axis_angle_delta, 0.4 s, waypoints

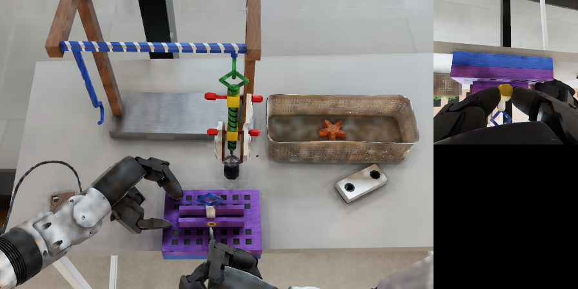R 231 29 60, 82 24 -52, -28 96 1, 10, tips -18 91 121, -16 109 113, -53 60 57. L 312 104 44, -16 -75 -64, 98 -21 0, 38, tips 4 58 128, 3 105 132, 42 40 58. Camera -3 -1 702, 55 5 -83, 6 -100 -2

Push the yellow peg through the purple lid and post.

right position: 0.0 0.7 -0.7; rotation: -0.18 0.76 -0.63 15.9; gripper: 0.5; thumb: 0.0 0.0 0.0; index: 0.0 0.0 0.0; middle: 0.0 0.0 0.0
left gripper: 4.5; thumb: 0.0 0.1 0.0; index: 0.0 0.0 0.0
